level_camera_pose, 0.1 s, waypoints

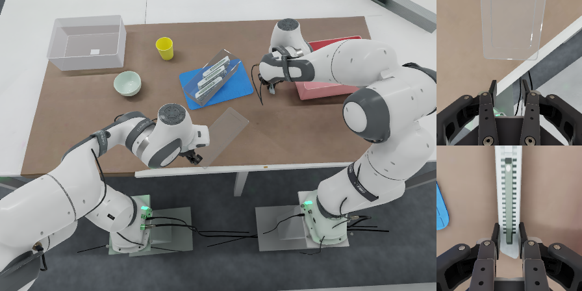R 219 996 680, 0 100 0, 99 0 16, 23. L -129 936 322, 0 100 0, 77 0 -63, 41. Camera 1026, -2 93 37, 100 2 0
R555749420500600500599500516023 L468734331500600500577500437041

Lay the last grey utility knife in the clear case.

R555729419501600499599500515000 L468734330500600500577500436041
